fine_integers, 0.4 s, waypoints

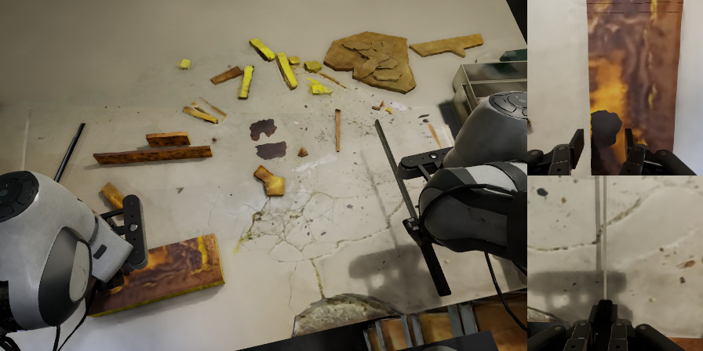R 265 -332 97, -20 0 -98, 4 -100 0, 17. L 343 275 72, 0 0 -100, -100 -6 0, 48. Camera 147 21 772, 43 -8 -90, -19 -98 0
26515,-33151,9661,-31239,-687,3235,1710,34332,27519,7186,-22876,21531,24,4797

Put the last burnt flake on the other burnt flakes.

26512,-33149,9654,-31236,-697,3240,41,34162,27600,5380,-22907,21520,75,4757
